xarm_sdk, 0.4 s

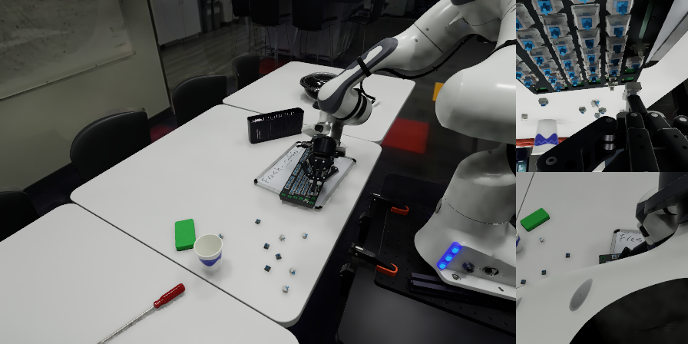R 368 -145 69, -10 73 -67, -99 -7 7, 2. Camera 154 567 689, 41 -68 -60, -87 -50 -2
arm.set_servo_cartesian([367.8, -144.7, 68.9, 173.7, 47.3, -90.7])
arm.set_gripper_position(22)

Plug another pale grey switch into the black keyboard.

arm.set_servo_cartesian([369.1, -147.5, 66.1, 173.7, 48.1, -90.3])
arm.set_gripper_position(2)
